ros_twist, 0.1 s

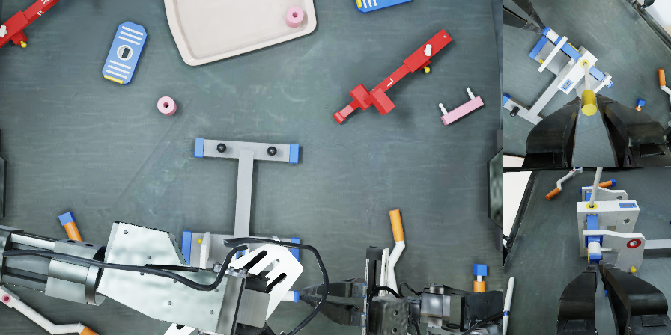R -148 -84 93, 6 94 -34, 100 -6 -1, 0. L -123 17 214, -19 -3 -98, -64 76 10, 15. Camera 3 6 871, 3 -2 -100, 0 -100 2

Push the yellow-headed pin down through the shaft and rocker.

right_twist: {linear: {x: 0.000, y: 0.000, z: 0.000}, angular: {x: 0.00, y: 0.00, z: 0.00}}
right_gripper: {position: 0.000}
left_twist: {linear: {x: -0.028, y: -0.002, z: 0.007}, angular: {x: 0.02, y: -0.25, z: 0.01}}
left_gripper: {position: 0.000}
